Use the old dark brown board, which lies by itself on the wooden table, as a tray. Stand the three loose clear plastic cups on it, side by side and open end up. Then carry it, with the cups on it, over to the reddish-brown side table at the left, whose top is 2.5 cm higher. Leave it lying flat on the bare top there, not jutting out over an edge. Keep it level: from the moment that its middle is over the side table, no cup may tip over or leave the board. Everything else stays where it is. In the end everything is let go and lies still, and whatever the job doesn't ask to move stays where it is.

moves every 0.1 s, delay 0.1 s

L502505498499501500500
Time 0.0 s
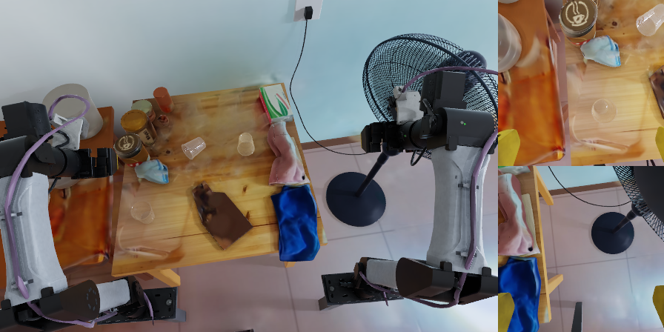C560 R578650355496586551600500507095 L402653341497588547600500507094

L503510497
L507525492497503500500
L511534487497505501500
L515548484497507501500
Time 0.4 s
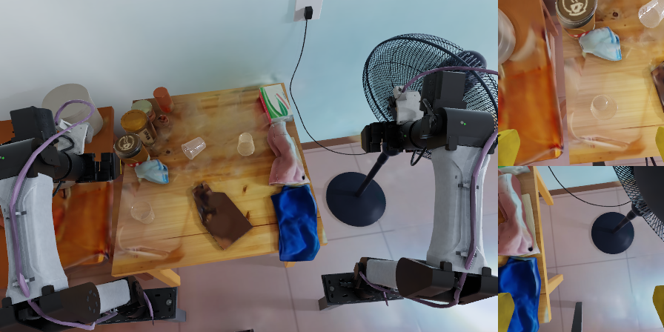C560 R578650355496586551600500507095 L403660339499590543600499506094

L517556485498509502500
L516561488499509502500
L514561493500509502500
L510551498502508502500
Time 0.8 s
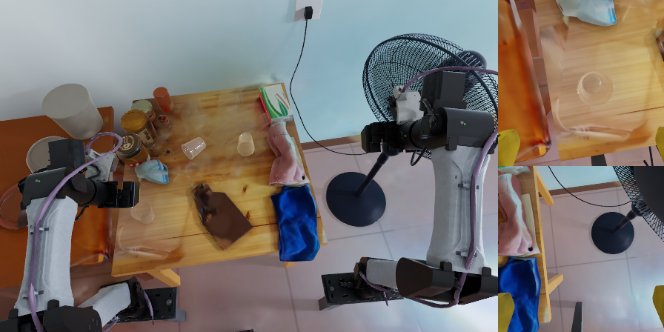C560 R578650355496586551600500507095 L409682331503594534600497499094

L508541502503506503500
L505525505504505503500
L504514506505504502500
L501504506505502502500
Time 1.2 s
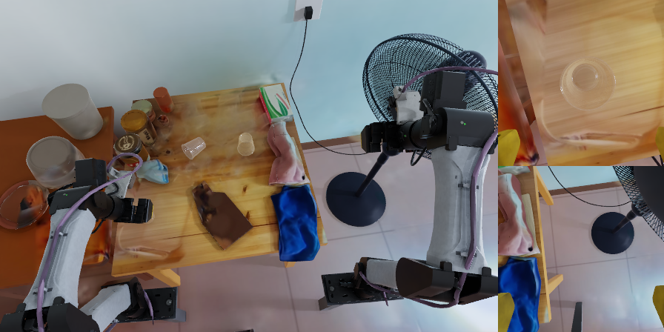C560 R578650355496586551600500507095 L412698329504595531600498493094

L500499504504502501500
L501497503503502501500
L501497501
L501497500
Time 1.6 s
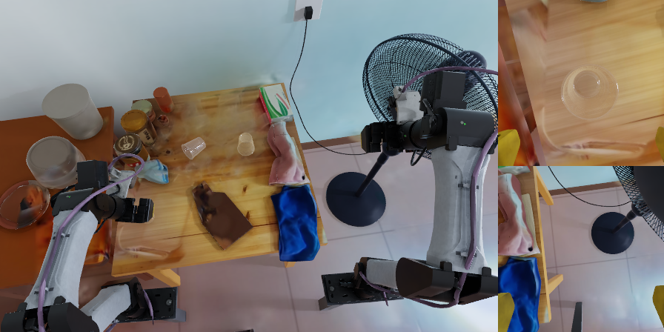C560 R578650355496586551600500507095 L412699330503594534600499492094

L501498499
L501498499
L501499499
hold
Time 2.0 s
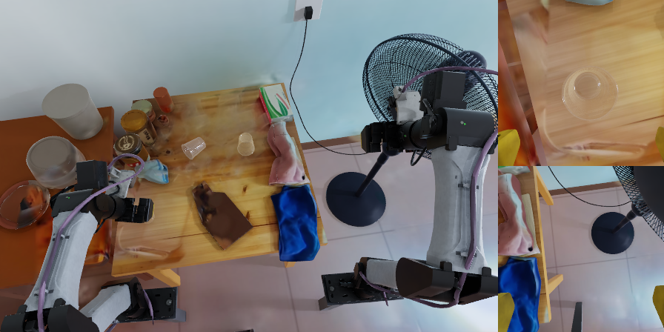C560 R578650355496586551600500507095 L412698331503594535600500491094

hold
hold
L496503502499498503500
L492505506499496505500
L481512518499491512500
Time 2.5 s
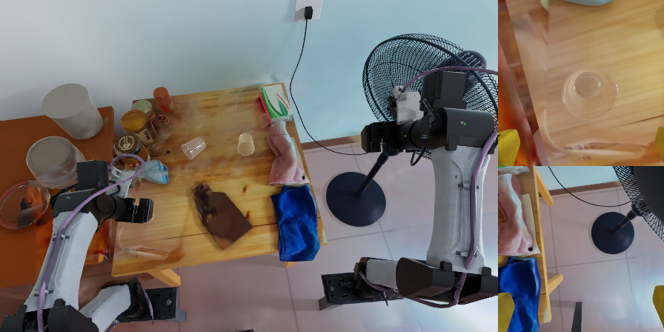C560 R578650355496586551600500507095 L412698331502594535600501491094

L471518528498487518500
L464521535499484523500
L460518538501482525500
L465509533504484521500
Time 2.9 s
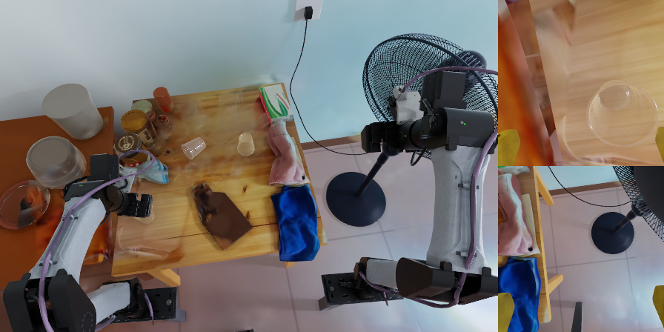C560 R578650355496586551600500507095 L406705336485595528599517497094

L471502528505487517500
L480494521506491511500
L487492516506494507500
L492493511504495504500
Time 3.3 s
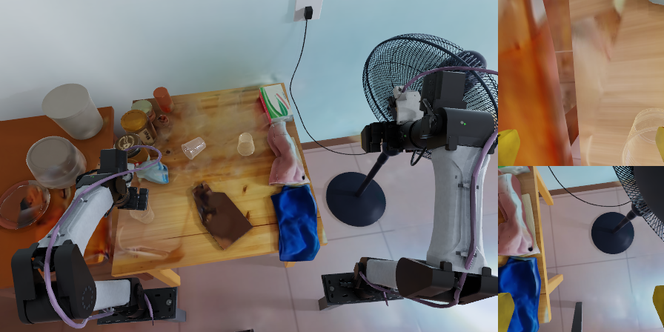C560 R578650355496586551600500507095 L399709341468591526595531506094

L495494509503496502500
L496495508503497502500
L496496507502497501500
L497497505
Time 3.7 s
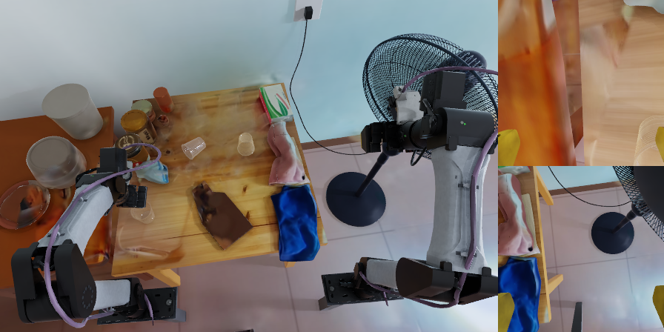C560 R578650355496586551600500507095 L398708343466590527594533509094

L498498504
L499499502
hold
hold
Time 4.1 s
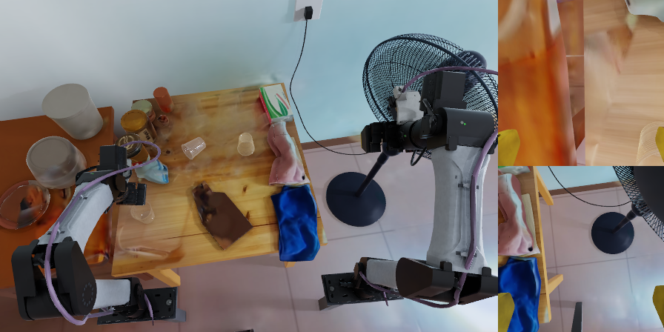C560 R578650355496586551600500507095 L397707344465590528594533511094

hold
L504497496501501498500
L508493493501501495500
L520486483502502488500
L532480473503503481500
L541489467504504476500
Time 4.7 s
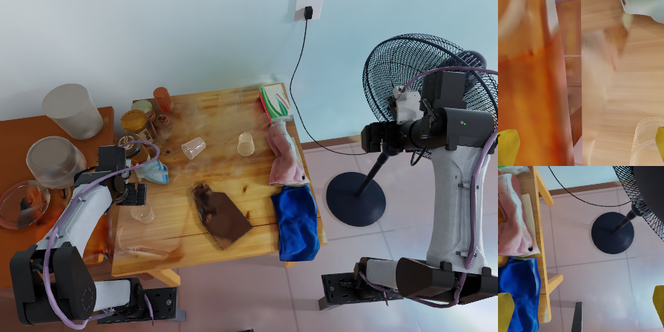C560 R578650355496586551600500507095 L399704342469590530595529512094

L545504464502505474500
L540531470498505477500
L532546479495504481500
L522546494497503486500
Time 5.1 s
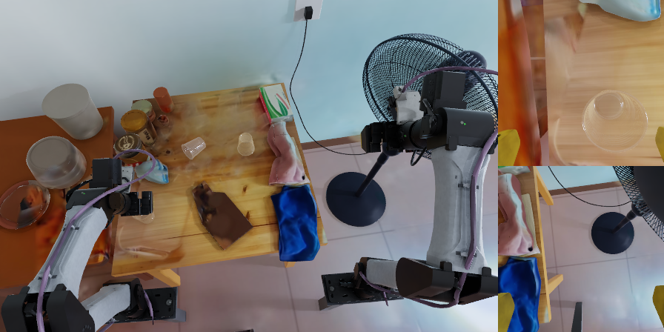C560 R578650355496586551600500507095 L409705335487593535599510510094

L515538507501502491500
L511526512503502494500
L508517511504502496500
L507509506503502496500
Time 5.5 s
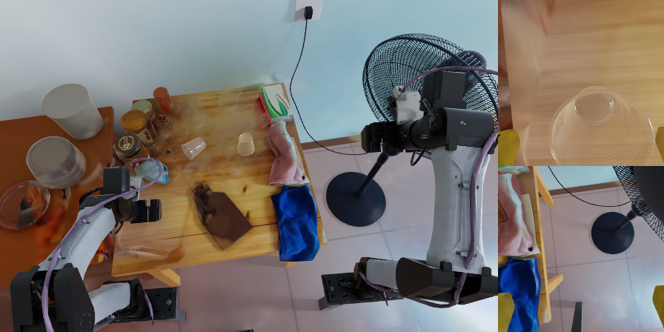C560 R578650355496586551600500507095 L412716335493594532599504510094

L507506502502502496500
L507506498500502496500
L506507495499502497500
L506507494498502497495
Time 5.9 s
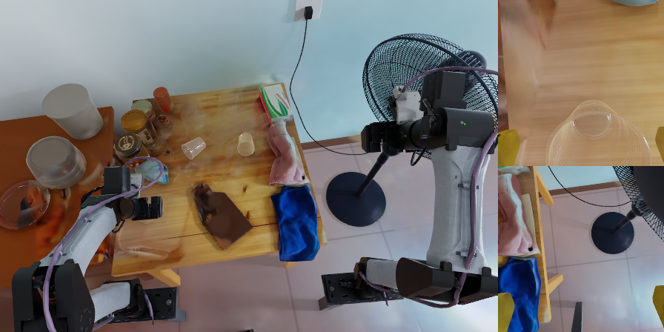C560 R578650355496586551600500507095 L412716337494593536599503510094

L506507494498502497495
L505506494498501497492
L504504496499501498492
L502502498500501499492
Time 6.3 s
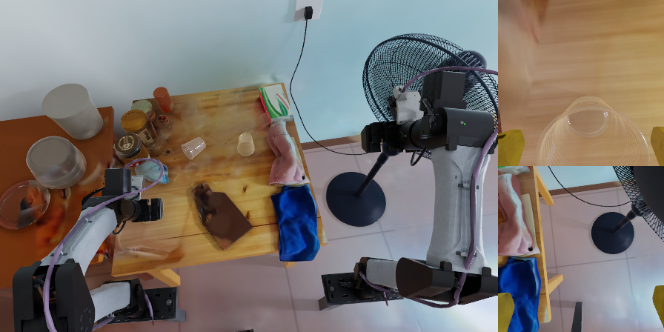C560 R578650355496586551600500507095 L413718336496594535600501509086

L501500500500500500492
L500499501500500500492
L500499501501500500492
L499499501500500500492
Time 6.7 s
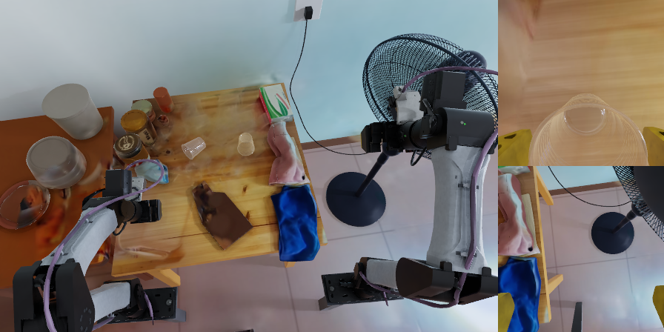C560 R578650355496586551600500507095 L413718336497594534600500508074

L499499501500500500492
L499499500500500500492
L499499500500500500492
L499499500500500500492
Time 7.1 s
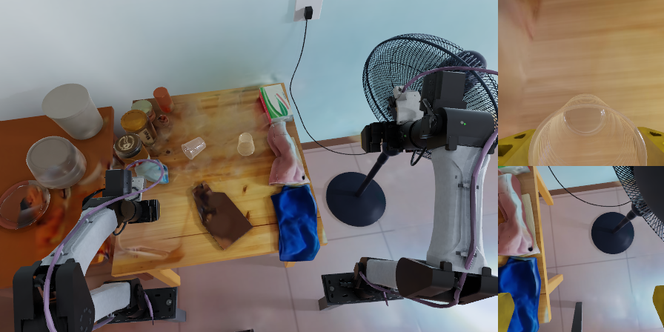C560 R578650355496586551600500507095 L413718336497594534600500508063

L500499500500500500492
L500499500500500501495
L500491500500500501495
L500484500500500500506
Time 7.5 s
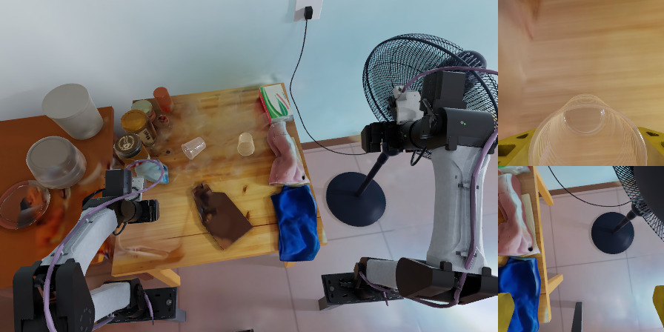C560 R578650355496586551600500507095 L413718336497594534600500508061

L513470503500504500500
L526459505501508500500
L551458508501516500500
L567464507499520501500
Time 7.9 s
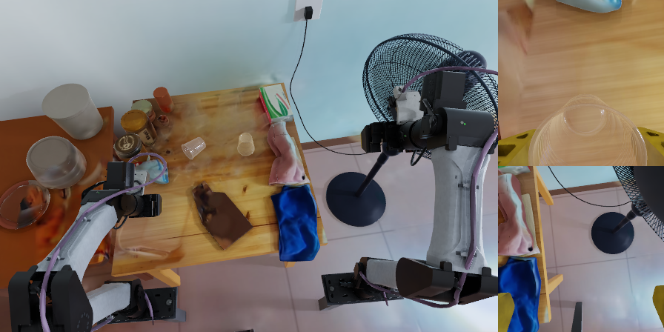C560 R578650355496586551600500507095 L419709339500593536600499501061

L577479506497523501500
L577492507497522502500
L566503508497519503500
L558506509499516503500
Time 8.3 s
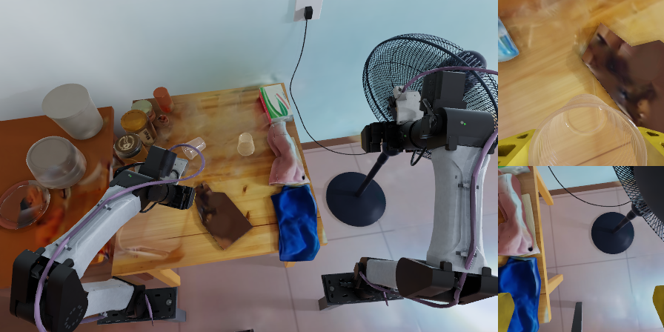C560 R578650355496586551600500507095 L446702342512594533596498471061

L540504511501511502500
L528501511503507501500
L514498509503503501500
L507497508503501501500
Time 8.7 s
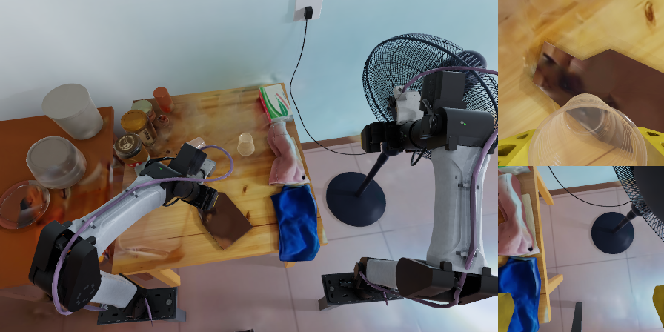C560 R578650355496586551600500507095 L459705344515595529591498458061

L503497506
L502497506
L501498506
L501498505
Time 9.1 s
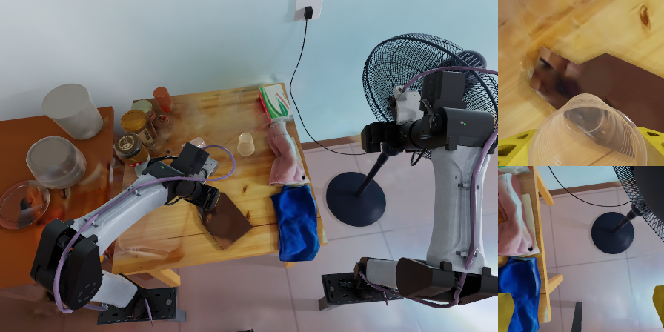C560 R578650355496586551600500507095 L461705345516594529590498457061

L501498504
L501498503
L501499502
hold
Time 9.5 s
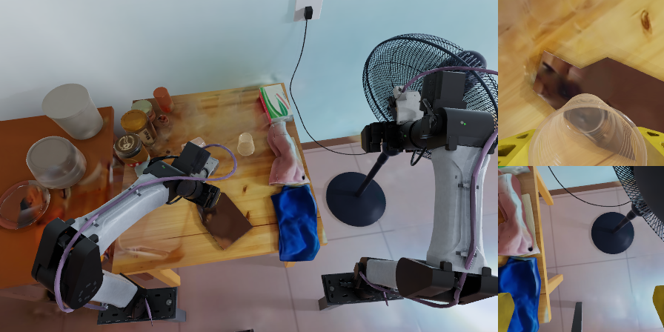C560 R578650355496586551600500507095 L461704346515594531590500457061

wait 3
L499505498
L498510498498500500500
L498520497
L497530494496500501500
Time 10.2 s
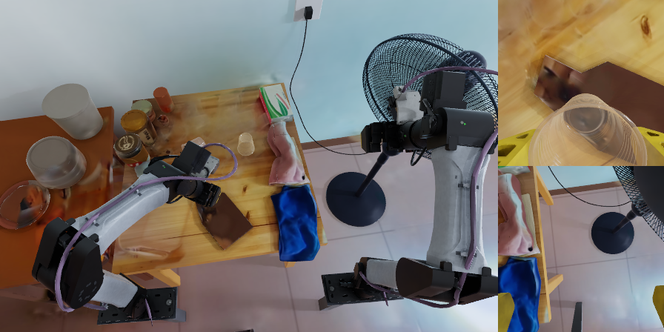C560 R578650355496586551600500507095 L461704347515594532590500457061

L496532493496500501500
L497528496
L499519498
L500514499
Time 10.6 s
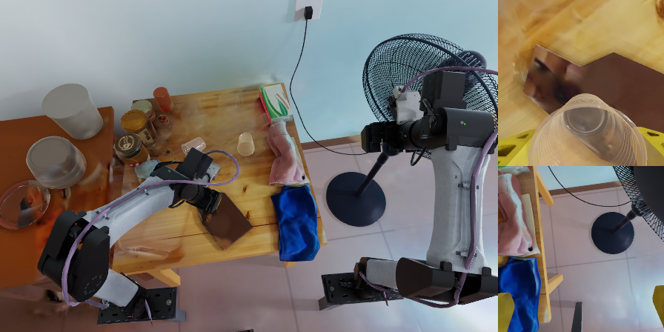C560 R578650355496586551600500507095 L461712346513595529590500457061

L499510498
L498508497
L497507495
L497507494
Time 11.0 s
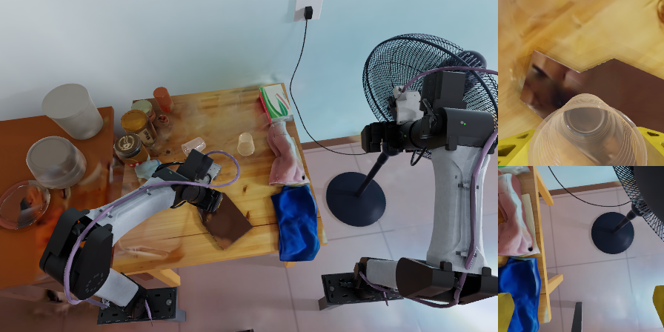C560 R578650355496586551600500507095 L461714347514594531590500457061

L496507494
L497506495
L498503497
L500502498
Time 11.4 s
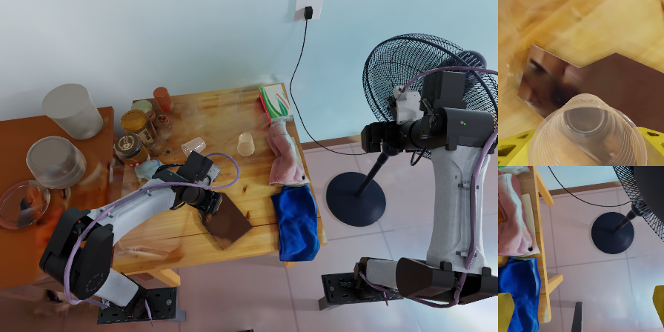C560 R578650355496586551600500507095 L461715346514595530590500457061

L500501498
hold
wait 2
R494504503501499500500 L500500499500500500534
R488508505502498501500 L500500499500500500534
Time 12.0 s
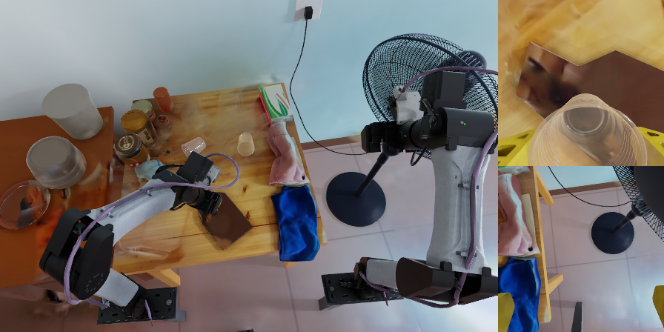C560 R578650355496586551600500507095 L461715345514595529590500457061

R473519513505495502500 L500499500500500500520
R460525519509493503500
R447532527513491504500 L500492500
R441533535517491505500 L499485499
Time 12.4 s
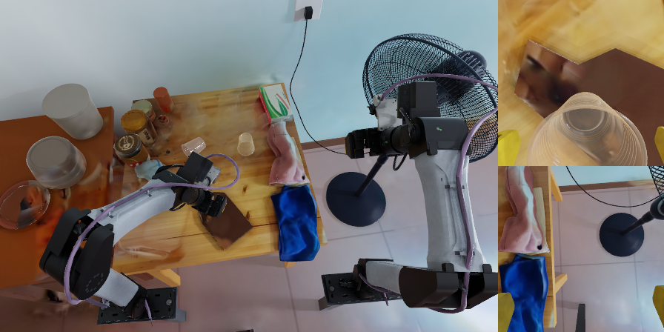C560 R568660357490586550599502516095 L460716345514595529590500457094

R437533542520492506500 L496468504502498498500
R436531546522492506500 L493450511505497497500
R435528549523492507500 L484434529511493494500
R433528552523492508500 L473430542515489492500
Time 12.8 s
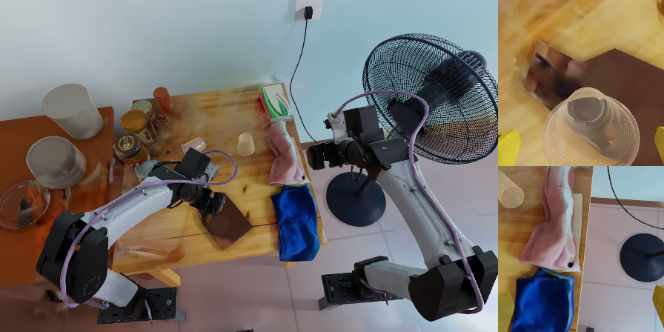C560 R547677364479580556595503531095 L459709346514594530591499459094

R432530552522492509500 L460438548517487492500
R430529550523491509500 L454444549519487493500
R429526549523491510500 L449450547521487494500
R428524548524490510500 L447449548525488495500
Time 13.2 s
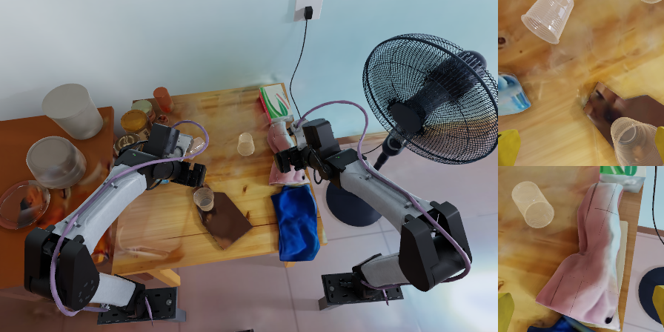C560 R525695375468572562590503544095 L445693360514588546597498475094

R435518544522491510500 L451451542526489496500
R443514538521492510500 L455453537525491498500
R458502530518494509500 L469461527521495499500
R467491525516495508500 L478470519517497500500
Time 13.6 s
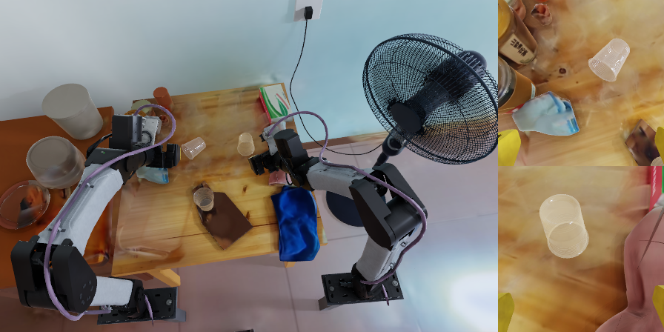C560 R506710384457562566585502553095 L428684371508577563599498490094

R478481520513497506500 L490478512512499500500
R485478516511498505500 L496483507509501500500
R490482510508499504500 L499484505507501500500
R493488507505499502500 L499486504506501500500
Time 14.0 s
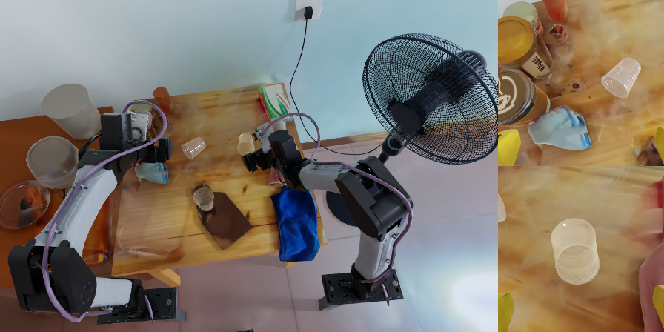C560 R501709388453554570583501555095 L424681374507573569600499492094

R494491505504499501500 L499486504506500500500
R494493505503499501500 L498486504506500500500
R494494504503499501500 L498487503505500500500
R496496503 L499491502504500500500
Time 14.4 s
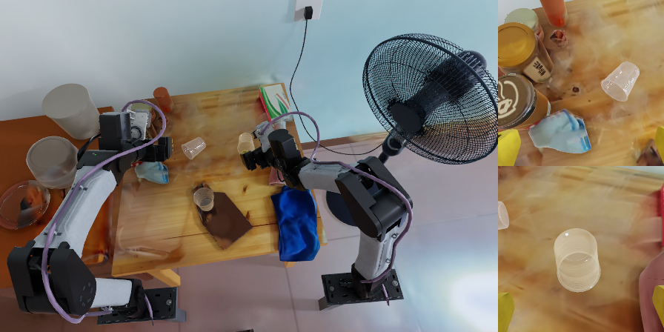C560 R500708389452552571583501556095 L424680374507571570600499491094

R498499501 L500496501
hold
hold
hold
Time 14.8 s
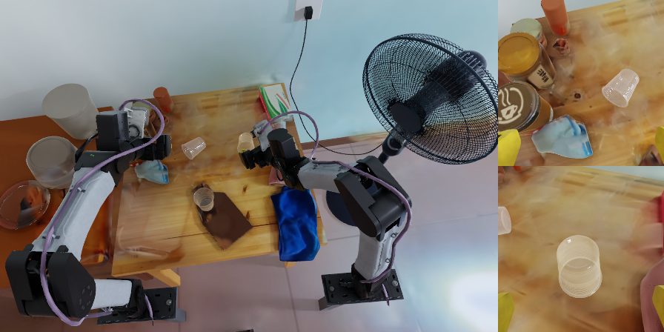C560 R499707390451550571583500556095 L424677375507568573600499491094

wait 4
R496503504
R492507509
R485516519
R481524526
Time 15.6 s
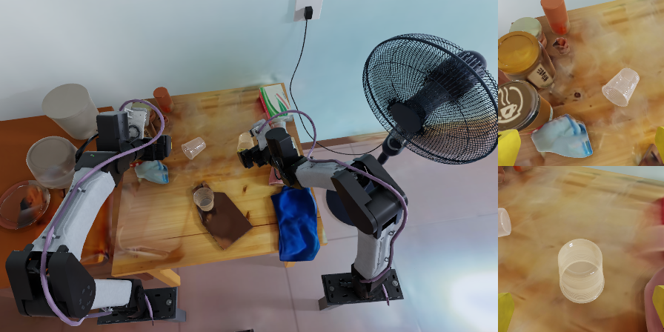C560 R497708392451550571582500557095 L424677375507568573600499491094

R482526528
R485523525
R490514517
R493506513
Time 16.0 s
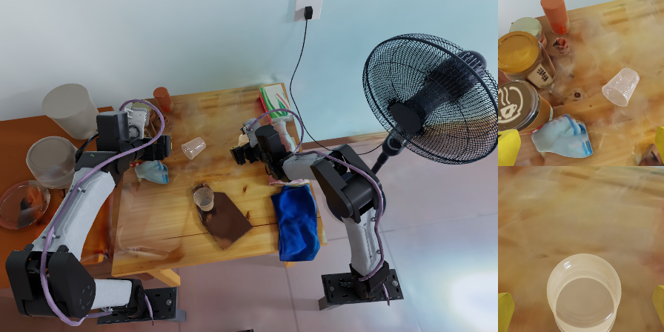C560 R491717400451552571582500557095 L424677375507568573600499491094

R497501507
R499500504
R501500501500501501495
R501501500500501500495
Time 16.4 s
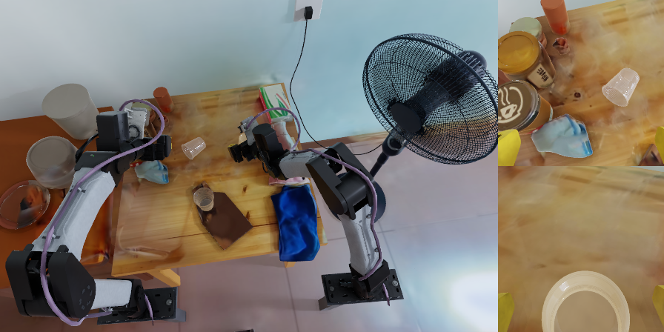C560 R489718402451550571582500557094 L424677375507568573600499491094

R501502500500501500492
R502502500500501500492
R501502500499501500492
R501502499499500500492
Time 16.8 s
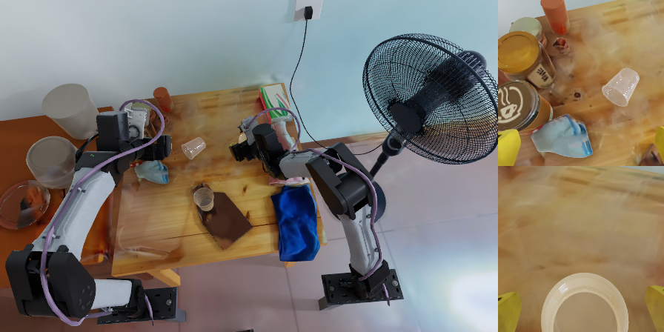C560 R489717403451550572583500556083 L424677375507568573600499491094

R501503499499500500492
R501503499499500500492
R501503499499500500492
R501502499499500500492
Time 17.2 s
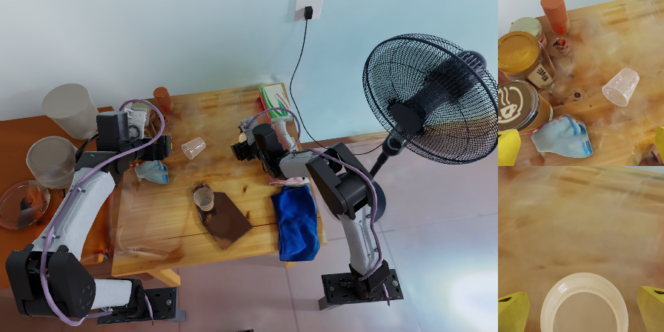C560 R489718403451550572583500556072 L424677375507568573600499491094

R501502499499500500492
R501501499499500500492
R501501499499500500492
R501501499499500500492
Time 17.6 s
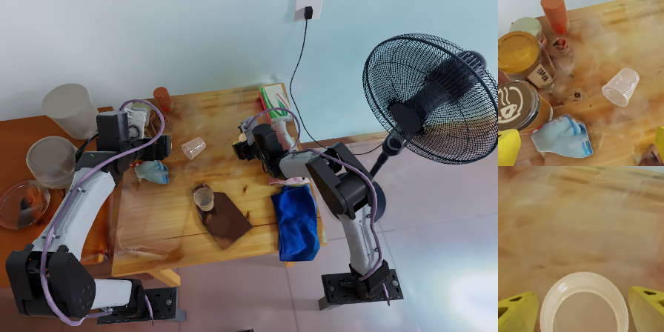C560 R489718403451550572583500556060 L424677375507568573600499491094

R501501499500500500492
R501501499500500500492
R501501499500500500492
R501501499500500500492
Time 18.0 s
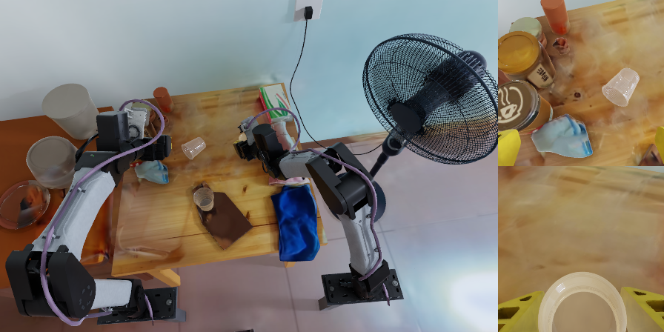C560 R489718403451550572583500556050 L424677375507568573600499491094

R501501499500500500495
R501494499500500500495 L507501498502501500500
R501487499499500500506 L514501496504502499500
R505476494492502503500 L534502491510505496500
